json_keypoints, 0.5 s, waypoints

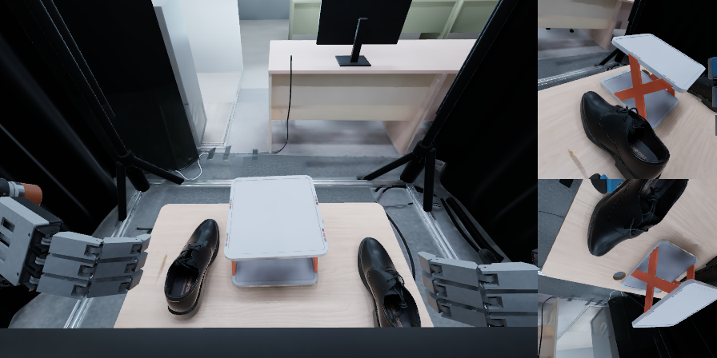R 289 -381 232, 63 24 -74, -10 -92 -37, 119, tips -101 -41 148, -149 -182 138, -121 -200 136, -92 -217 133. L 342 341 232, 56 -37 -74, -10 -92 38, 117, tips -104 44 145, -142 183 139, -112 197 138, -80 208 137. Base. Head 0 46. Camera 127 -2 675, 70 1 -72, 0 -100 -1
{"right": {"points": [214.1, -409.4, 321.6, 296.0, -317.0, 258.4, 282.7, -445.3, 206.5], "thumb": [-101.2, -41.2, 147.6], "index": [-149.3, -181.5, 138.1], "middle": [-121.1, -199.9, 135.6], "ring": [-91.9, -216.7, 133.4]}, "left": {"points": [274.2, 384.7, 321.3, 334.5, 277.7, 258.1, 348.6, 403.7, 206.4], "thumb": [-103.8, 44.0, 145.1], "index": [-142.3, 182.6, 138.6], "middle": [-111.7, 196.9, 138.1], "ring": [-79.7, 208.4, 137.3]}, "base": [0.0, 0.0, 0.000], "head": [0.000, 0.802]}

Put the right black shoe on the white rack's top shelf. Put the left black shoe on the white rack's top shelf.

{"right": {"points": [202.4, -348.1, 241.6, 286.5, -259.0, 176.6, 267.6, -386.8, 125.5], "thumb": [-101.2, -41.7, 147.5], "index": [-149.5, -181.7, 138.1], "middle": [-121.2, -200.0, 135.6], "ring": [-91.7, -216.4, 133.6]}, "left": {"points": [278.3, 289.8, 242.2, 348.1, 191.8, 176.4, 347.9, 315.0, 126.7], "thumb": [-103.8, 44.3, 145.0], "index": [-138.9, 177.4, 140.3], "middle": [-107.9, 190.7, 139.9], "ring": [-76.5, 202.6, 138.5]}, "base": [0.1, 0.0, 0.001], "head": [0.000, 0.800]}
